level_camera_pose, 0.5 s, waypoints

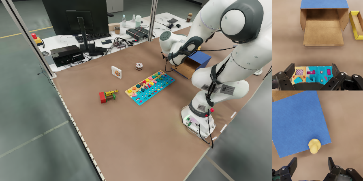R 694 519 1167, 1 100 0, -42 1 91, 76. L 347 600 859, 44 82 38, 66 -1 -75, 88. Camera 752, 6 75 66, 100 -8 0
R673630542501600500458501591076 L587650465544582538566499425088

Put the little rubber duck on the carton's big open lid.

R670650540501600500458500591076 L587650465544582537566499425088
